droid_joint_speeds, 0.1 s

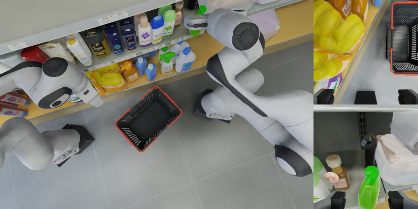R joints -36 -76 6 -168 -20 134 84, 291 -374 487, 75 -6 -66, -11 -99 -3, 50. L joints -1 -37 1 -158 0 120 45, 167 181 310, -1 1 -100, -87 -50 0, 78. Camera -106 -70 1062, 18 -5 -98, -25 -97 0

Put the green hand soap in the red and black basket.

[-0.23, 0.52, -0.18, 0.05, -0.11, 0.47, -0.07, 0.36, 0.00, 0.00, 0.00, 0.00, 0.00, 0.00, 0.00, 0.00]
